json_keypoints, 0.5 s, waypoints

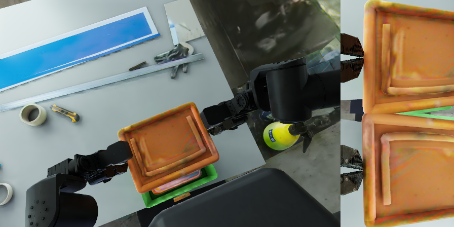R 277 -153 234, 0 32 -95, 100 4 1, 3. L 262 160 237, 3 -33 -94, -100 -6 -1, 2. Camera 167 31 986, 26 -9 -96, -33 -94 0
{"right": {"points": [276.9, -191.9, 347.5, 265.4, -153.5, 233.8, 288.1, -152.6, 234.1]}, "left": {"points": [258.9, 199.5, 349.9, 251.4, 158.9, 236.7, 273.3, 160.1, 236.9]}}

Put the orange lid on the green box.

{"right": {"points": [245.2, -183.2, 337.3, 231.9, -142.3, 224.7, 254.5, -141.2, 224.7]}, "left": {"points": [227.8, 199.6, 339.5, 219.3, 157.7, 226.9, 240.9, 158.6, 227.0]}}
